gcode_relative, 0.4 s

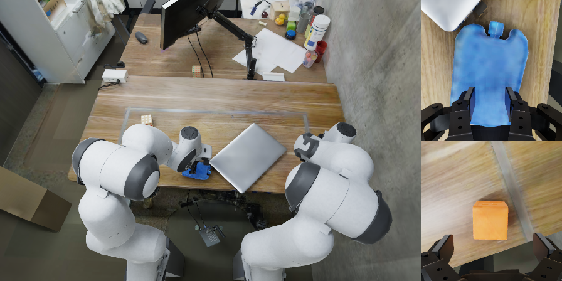R 380 -481 130, 0 0 -100, -35 -94 0, 85. L 390 79 53, 0 1 -100, -100 1 0, 34. Camera -118 -31 1207, 50 3 -87, 5 -100 0

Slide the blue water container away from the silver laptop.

T2 G91 G1 X0.0 Y0.3 Z-0.5 A0.0 B0.0 C0.0 S34.1
